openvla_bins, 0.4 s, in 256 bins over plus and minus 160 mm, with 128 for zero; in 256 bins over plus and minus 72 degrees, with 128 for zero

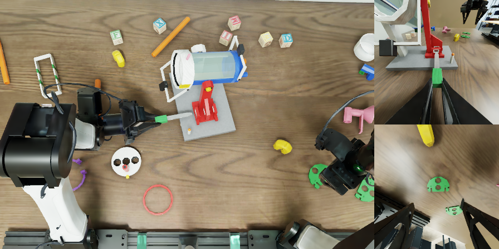R 371 113 777, -4 32 95, 74 -63 24, 85. L -86 -10 860, 93 -10 34, 21 94 -28, 17. Camera 856, 4 -31 -95

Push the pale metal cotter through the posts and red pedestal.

128 128 128 128 128 128 218 130 126 128 128 127 128 0
